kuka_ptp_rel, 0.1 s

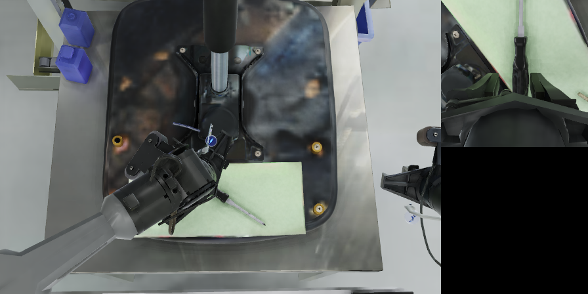R joints -7 55 -42 2 54 -2, 225 -322 127, 48 -6 -88, 12 99 1, 23. L joints -54 94 -76 9 66 -112, 230 30 105, 23 -7 -97, -79 57 -23, 37. Camera 27 3 919, 30 0 -95, -2 -100 0

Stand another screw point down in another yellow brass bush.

R: GRIP(24.4)
L: PTP_REL {A1 0.12, A2 -0.91, A3 0.63, A4 0.00, A5 -0.30, A6 3.79}
L: GRIP(24.5)
